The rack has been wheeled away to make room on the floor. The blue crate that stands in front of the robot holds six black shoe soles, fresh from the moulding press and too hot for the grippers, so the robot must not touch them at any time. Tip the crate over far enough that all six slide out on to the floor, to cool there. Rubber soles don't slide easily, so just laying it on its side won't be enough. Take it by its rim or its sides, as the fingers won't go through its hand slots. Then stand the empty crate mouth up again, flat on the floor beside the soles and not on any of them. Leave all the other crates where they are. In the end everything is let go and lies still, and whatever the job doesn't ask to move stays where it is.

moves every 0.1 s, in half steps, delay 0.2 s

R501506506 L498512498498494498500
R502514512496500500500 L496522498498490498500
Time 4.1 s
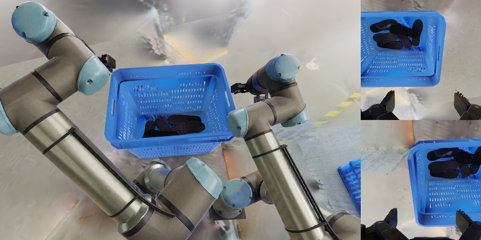C559 R566666386498588547400499497087 L426627380497588548400500495088

R506532531492498499500 L493552493495474495495
R508546545488498499500 L491574489493464493495
R512564566484498498490 L488610482489446489489
R515580576480498500490 L484630480490438487494
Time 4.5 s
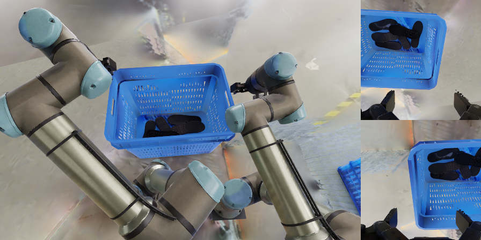C559 R566670389498590544400499496087 L425633379494589546401502484085

R517588587478498499484 L483648478488430484488
R519590591478498499493 L483652478486428484494
R517590593478498497488 L483654478486426484487
R517592593476496497493 L483654478486424484493
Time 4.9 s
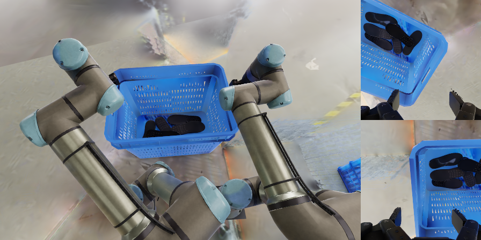C559 R569685403498595532400499495075 L422657375486593535416508447073

R517592591476496497488 L481654477486426482487
R519594589478498499493 L483654478486426482493
R518596585478498499489 L483656478486428484488
R518598585480498500494 L485656478486430486494
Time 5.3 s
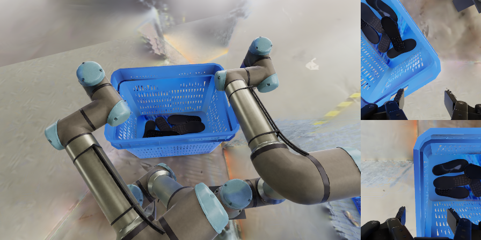C559 R572702420499598517400500493063 L419686371484597519451508413060

R514600578480498498490 L486652480488438486490
R515602570482498498495 L488648482490442487495
R510590550488498499494 L490624487493460491494
R508580531492498499500 L493604491495474493500
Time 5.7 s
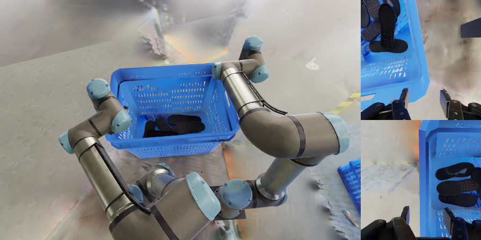C559 R575720435500600504400500492052 L416714367488599504493503400049

R502556512 L497568496498490498500
R501542504 L498548498
R502518500 L500520500
R502508500 L500508500
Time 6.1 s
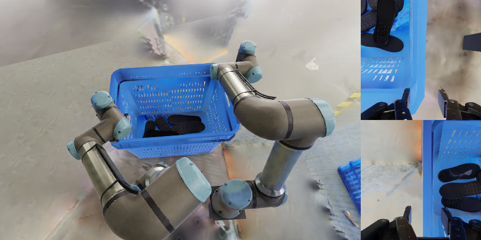C559 R576733440500600500400500491048 L415732366492600500509500400045

hold
hold
R500514504 L498514502
R499526506 L498526504
R501548508 L497550508
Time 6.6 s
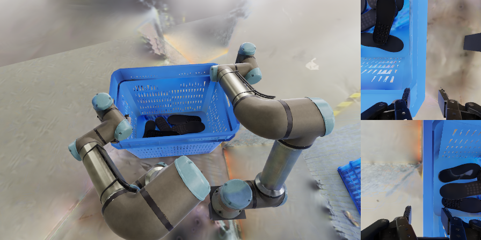C559 R576735440500600500400500491048 L415734366491600500509500400045

R505562507 L499560510
R508566503 L501564510
R510558501 L501556508
R512534499 L499534510
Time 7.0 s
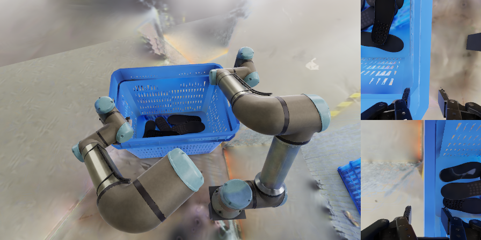C559 R576743442500600500400500491048 L415742367491600500509500400045

R516516502 L498516514
R514502500 L500502518
R510500499500502500500 L500500520
R512500498 L502498518500502502500
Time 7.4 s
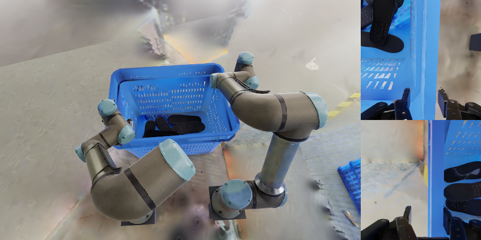C559 R579749442500600499400500491048 L415748370492600499509500400045

R514500498500504500500 L502498518500504502500
R515500496500506500500 L501498522
R513500496 L499500524500504502500
R515500496500506500500 L501498526500506502500
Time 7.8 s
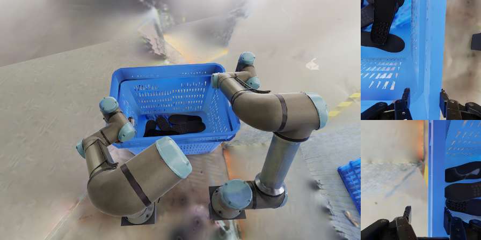C559 R580749442500600500400500492049 L415748372491600499507500400045

R515498496 L503498527500506502500
R517498494500506500500 L504498533502506502500
R519498492500508498500 L503500537502506502500
R523498491500510498500 L505498543502508502500
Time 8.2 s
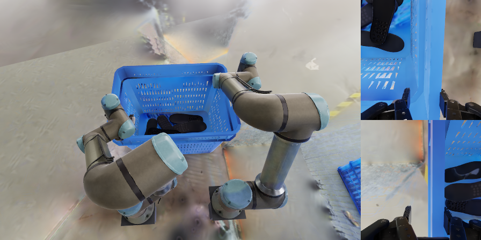C559 R582749441499600499400499495048 L416748376490599499504499400045

R523498491500510498500 L504498545500508504500
R527498491502510500500 L505498553500510504500
R530498490502512500500 L505500559500512504500
R534498486500514500500 L507498571501514504500
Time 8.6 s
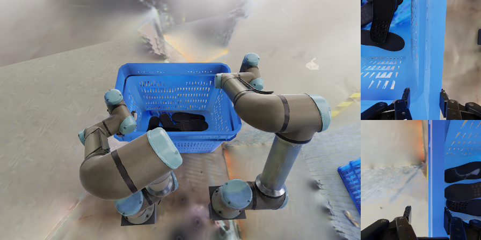C559 R586749440500600500400500502048 L417748385488599499499499400045

R500500500500500500500 L500500500500500500500
R500500500 L500500500500500500500
R485500504500494500500 L496500487
L502500518
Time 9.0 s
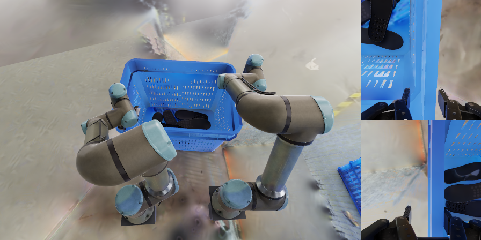C559 R588749439500600500400500505048 L417748390487599500495499400045

hold
hold
hold
hold
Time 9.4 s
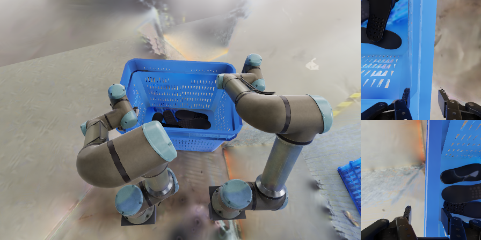C559 R587749439500600499400500504048 L417748391487599500495499400045

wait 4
R502510500501502504500 L498502504
R506520501501504508500 L497504508
R510524499501504508500 L498506514502502500500
R514518498499502506500 L498504514
R512508498 L502504516
R513504496500502502500 L504502517
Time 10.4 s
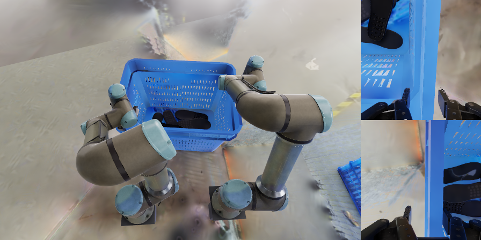C559 R588753439496600500400496506048 L417749392486599501494500400045

R510498497502504500500 L506502519500502500500
R513498496 L504500519500504502500
R515496494500506500500 L505500521
R515496494 L505500523500506502500
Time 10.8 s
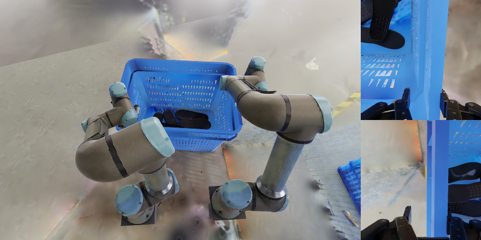C559 R590753438494600500400494507048 L417749395486599501493500400045

R515496492500506500500 L507500525
R515496494500506498500 L507500525500506502500
R517494492500508498500 L508500529502506502500
R517494492500506500500 L510500530502508502500
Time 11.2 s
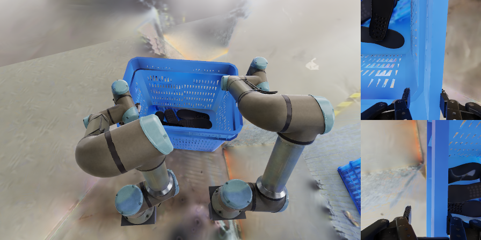C559 R591753437494600500401494510048 L418749400485599501490500401045

R521494491502508500500 L510500535502508502500
R520494488502508500500 L509500539500508502500
R524496487500510498500 L510500546500508502500
R524496487500510500500 L512500548500510502500
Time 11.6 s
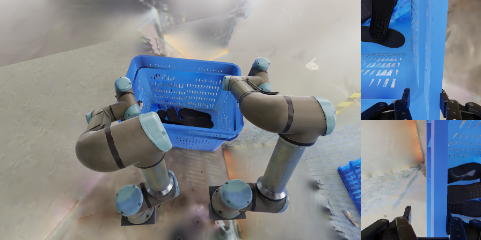C559 R594753436494600500401494514048 L420749405483599503486500401045

R528496483500512500500 L515500554501512504500
R529496481500512500500 L515502558501512504500
R531496480500514498500 L518500565501512504500
R500500500500500500500 L500500500500500500500
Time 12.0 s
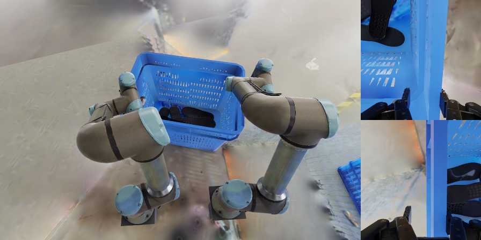C559 R598752433494600501402494521048 L422748415481598504479500402045

R500500500500500500500 L500500500
R487500510 L486498450500492498500
R489500511 L494500487
R493500505 L495502489
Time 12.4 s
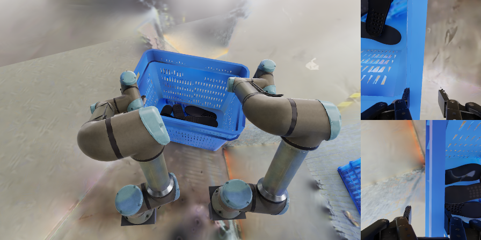C559 R599752433495600501403495523048 L422748414481598505479501402045

L499502496
L499502496
L499502496
L499502496
L499502496
L499502496
L499502496
hold
R503502510 L498502500
R507502521 L500504504
R514504546 L501506508498502500500
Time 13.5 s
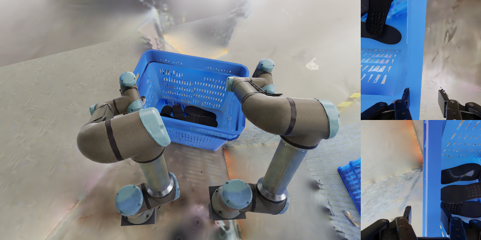C559 R598752434494600501403494523048 L422748413481598505479501402045

R520504565 L502508514
R522506579 L504508519498504500500
R524508580 L503508521
R522508569 L504506519500504500500
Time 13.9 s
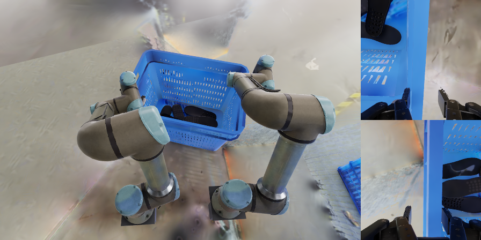C559 R600753443494600501403494523048 L422749415481598504478500402045

R519506559 L504506515
R516504534 L504504515
R514504516 L504502517
R512502499500502498500 L506500517500502500500
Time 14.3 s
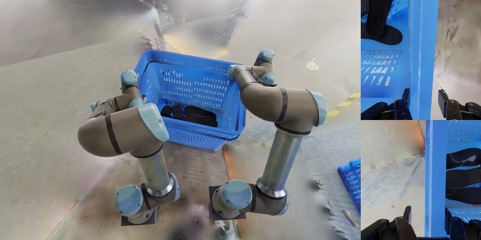C559 R604754456494600501403494523048 L422750417481598504477500403045

R510500497 L508500517
R513498494500504498500 L510500519500504502500
R517496492500506500500 L510500519500504502500
R520496488500506500500 L511500522500506502500
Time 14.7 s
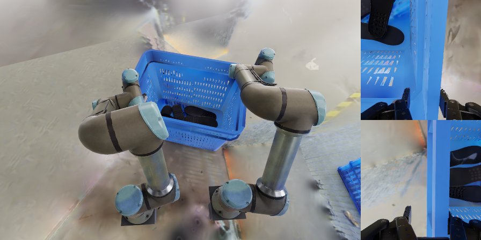C559 R606754456495600501403495524049 L423750420481598504476499403045

R520494488500506500500 L511498524500506500500
R520494488500506498500 L513498528500506500500
R522494489500508498500 L514498530502506500500
R522494487500508498500 L516500534502508502500
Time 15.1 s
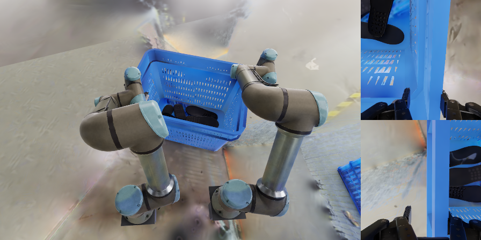C559 R608754455494600501404494527048 L425750423480598505473499404045

R524494485502508500500 L516500536502508502500
R524494485502508500500 L515500538502508502500
R524496485502508500500 L516500536502508502500
R524496485500508498500 L518500536502510502500
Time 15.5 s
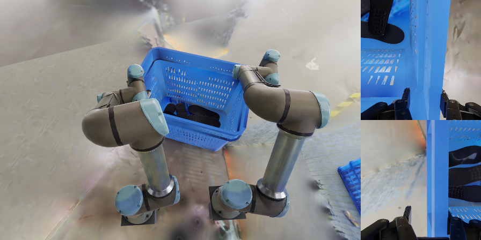C559 R611754453495600501405494531048 L427750429479598506469499405045

R524496483500508498500 L517500538502508502500
R524496483500508498500 L517500538502508502500
R525496481500508500500 L517500538502508502500
R522494483500508500500 L520500537502510502500
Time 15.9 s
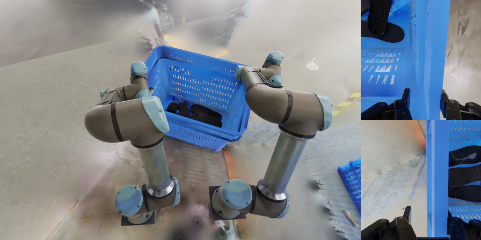C559 R615754450495600502407495536048 L430749436477597508464499407045

R523494481500510500500 L520500537502508502500
R522496483500510498500 L520500537502508502500
R523496481500508498500 L520500537502508502500
R522496483500508498500 L520500535502508502500
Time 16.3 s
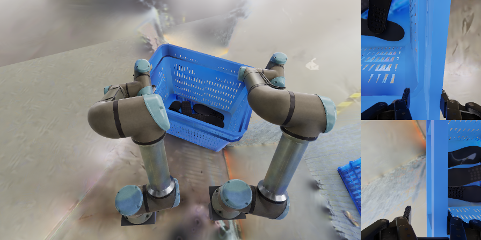C559 R618753447495600502409494540048 L433749442476597510460499408045

R523496481500508500500 L522500535502508502500
R523496481500508500500 L522500535502508502500
R523496481500508500500 L522500537502510502500
R521496480500508498500 L522502535500508502500
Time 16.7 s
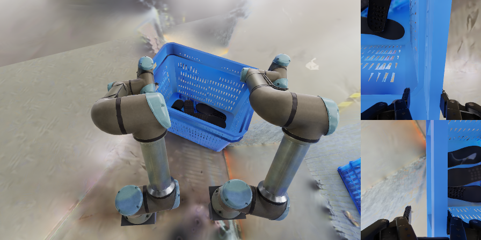C559 R622753444495600502411494545048 L437749448475596512455499411045

R521496480500510498500 L522502535502508502500
R521494478500508498500 L524502533502508502500
R523494479500508500500 L524500533502510502500
R521496478502508500500 L524500535502508502500
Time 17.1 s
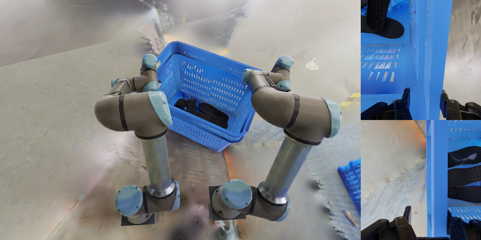C559 R625753440495600502413495550048 L440750454474596514450499413045

R521496480502510500500 L524500533502508502500
R519496480500510498500 L526502533502508500500
R521496480500508498500 L526500533502508500500
R519496476500508498500 L526500533502508500500
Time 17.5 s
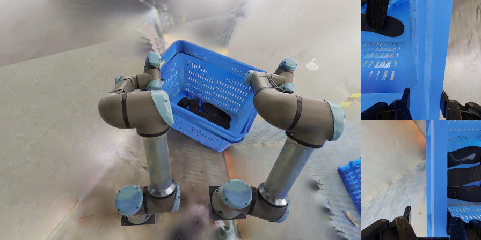C559 R627753438495600503416494553048 L443749459474595516447499415045

R519496476500508500500 L526500531504508500500
R519496476500508500500 L526502531504510500500
R519496478500508500500 L528500532504508500500
R519496478500508498500 L528500532502508502500
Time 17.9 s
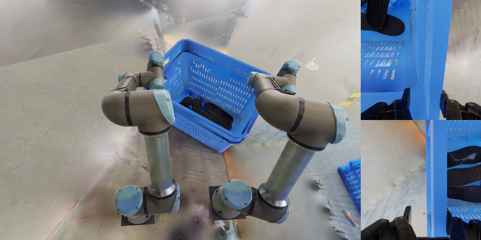C559 R630753434495600503418494557048 L447749465474595518443500418045

R517496478500510498500 L528500532502508502500
R517496478500508498500 L529502530502510500500
R517496476500508500500 L531502530504510500500
R519496476500508500500 L531502530504508500500
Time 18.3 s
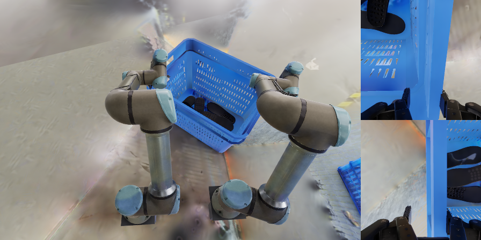C559 R633753430496600503422495562048 L453749471474594521438501421045

R517496476500510500500 L530500532504508500500
R517496476500510498500 L529500530502508500500
R517496476500508498500 L531500528502508500500
R517496476500508498500 L533502528504508500500
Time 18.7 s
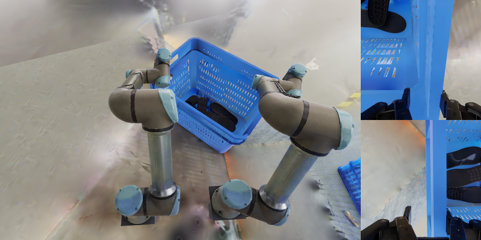C559 R636752426495600503425495566048 L457749476475594525434502425045

R515496476500508500500 L531502528504508500500
R515496476500508500500 L531502528504510500500
R515496476500508500500 L533502528502508500500
R515496476500508498500 L533502526502508500500
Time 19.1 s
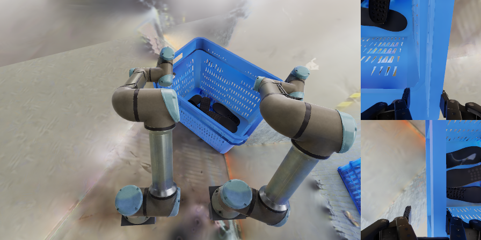C559 R638752423496600503428495569048 L462749480475593527431503427045

R515496476500510498500 L533502526504508500500
R513496473500508498500 L533500524504510500500
R513496473500508500500 L535500527504510500500
R513496473500508500500 L535500527502508500500
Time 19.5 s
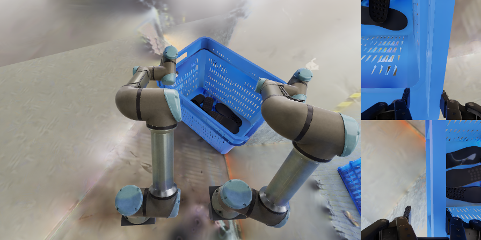C559 R640752419496600503431495572048 L467749485476592530428504431045

R513496475500510500500 L533502526502508500500
R513496473500510498500 L535502525504508500500
R513496473500508498500 L535502523504508500500
R513496473500508500500 L537500523504508500500
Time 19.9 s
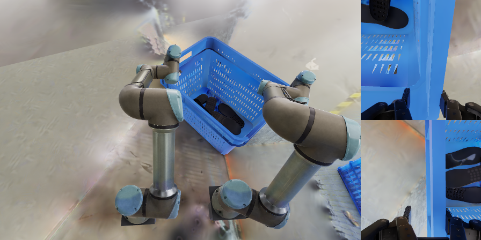C559 R641752415496600504435495576048 L472749489477592533424504435045

R511496475500508500500 L535500525502508500500
R511496475500508500500 L535502523502510500500
R509496473500508498500 L535502523502508498500
R511498473500508498500 L538502521504508499500
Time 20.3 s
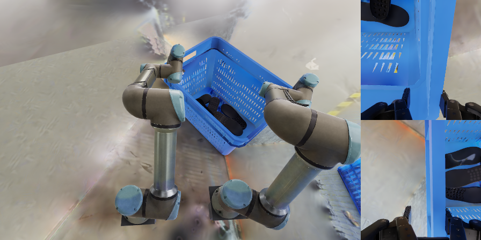C559 R643752410496600504439495579048 L478749493478591536421505438045

R509496473500510498500 L537502523504508499500
R509496479500508500500 L532502518504508500500
R508496481500506500500 L526500515502506500500
R505498489 L515500508
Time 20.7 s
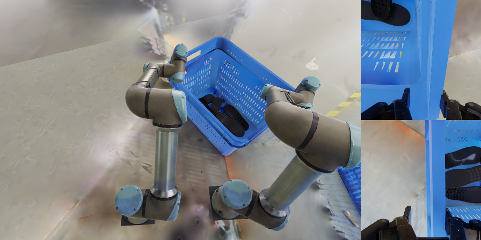C559 R645751406497600504443495582048 L483749497480590539419507442045

R503498492 L510502503
R502498496 L504502500
R502498496 L504502500
R502498496 L504502500
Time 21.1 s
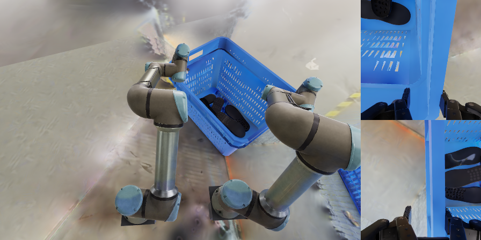C559 R645751405497600504444495583048 L486749498480590540418507444045

R502498496 L504502500
R502498496 L504502500
R502498496 L504502500
L504502500
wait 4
R502500498 L502500502
R503500494500498500500 L506500503498498500500
R503498492 L509500505
R503498490 L511500505
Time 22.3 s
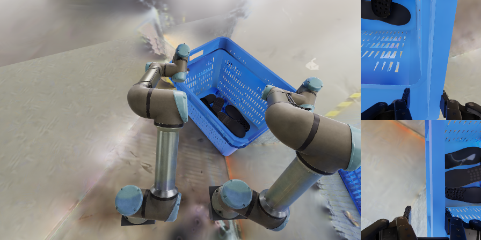C559 R645751404497600504444495583048 L486749499481590539418507444045

R503498488 L513500508
R504500486500502500500 L517500510502502500500
R504500484500504500500 L521500513502504500500
R504500482500506500500 L523500513504506500500
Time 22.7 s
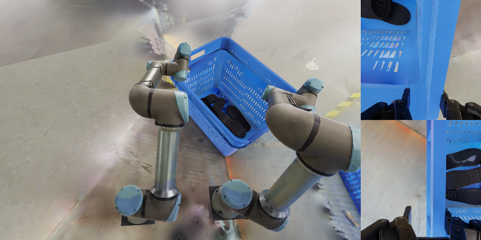C559 R646751403497600504443495582048 L488749500480590539418507443045

R504498480500508500500 L526498515502506500500
R505498478500508500500 L530498516502508500500
R507498479500508500500 L532500518502508500500
R507498477500508500500 L532500516504508500500
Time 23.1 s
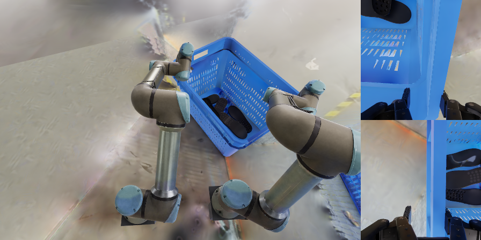C559 R646751399497600504447495585048 L493749503482589541416507447045

R507498477500508498500 L534500516504506500500
R505498474500508498500 L534500516504508500500
R505498476500508500500 L534500516502508500500
R505498474500508500500 L534498516502508498500
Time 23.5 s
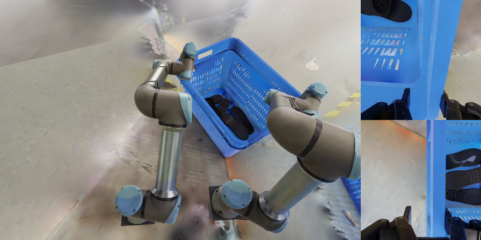C559 R647751395498600505451495587048 L500749506484588544413508451045

R503500474500508500500 L534498516502508498500
R503500474500508500500 L534500514504508500500
R503500476500508500500 L536500515504508500500
R503498476500508500500 L536500515504506500500
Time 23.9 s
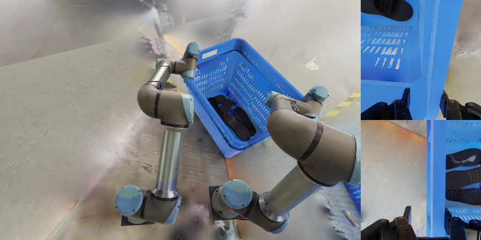C559 R648751391498600505456495589048 L506749509486588546411509456045

R503498474500508500500 L536500515502508498500
R503498474500508500500 L535500512502508500500
R503498474500508500500 L535498512502508500500
R501498476500508500500 L535498512504508500500
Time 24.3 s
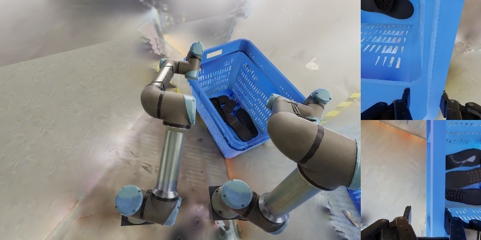C559 R649750386497600505460495592048 L513749511489587549409510460045

R501498476500508500500 L537500513504508500500
R501500476500508500500 L537500511504508499500
R501500474500508500500 L537500511502506498500
R501498474500508500500 L537500511502508498500
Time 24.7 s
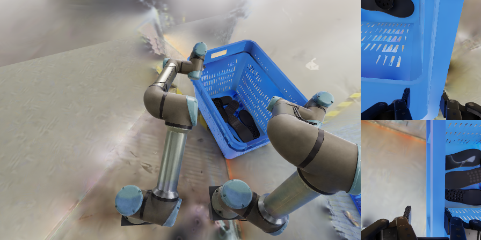C559 R649750383498600505464495593048 L518749513491586551407511465045

R501498474500508500500 L537500511502508500500
R501498476500508500500 L537500509502508500500
R499500476500508500500 L537500509502506500500
R499498476500508500500 L537500509502508500500
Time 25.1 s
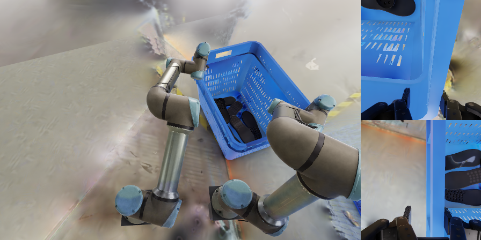C559 R649750378498600505469494595048 L525749515494585553406512469045

R499498476500508500500 L537500507504508499500
R499498476500508500500 L537500507504508499500
R497500473500508498500 L537500507504508499500
R497500473500508500500 L537500507502508500500
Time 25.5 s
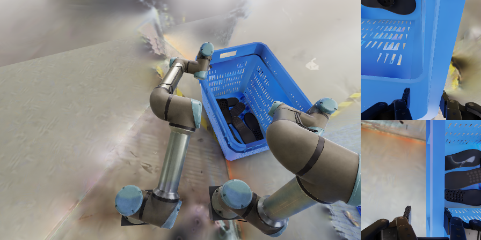C559 R649750374498600505473494596048 L532748517496584554404513474045

R497498475500508500500 L537500507502508500500
R499498476498508500500 L537500507502506500500
R497500475498508500500 L538500505502508498500
R497500473500508500500 L538500503502508498500
